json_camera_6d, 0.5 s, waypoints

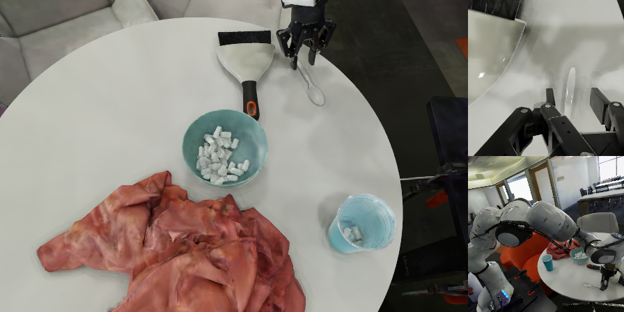R 168 -232 767, 6 64 77, 95 -26 15, 43. Camera 606, 0 -45 -89
{"arm": {"position": [0.168, -0.232, 0.767], "rotation": [-0.297, -0.721, 0.626, 0.953, -0.264, 0.148], "gripper": 0.043}}

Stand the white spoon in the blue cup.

{"arm": {"position": [0.168, -0.225, 0.779], "rotation": [-0.296, -0.736, 0.609, 0.953, -0.265, 0.143], "gripper": 0.044}}
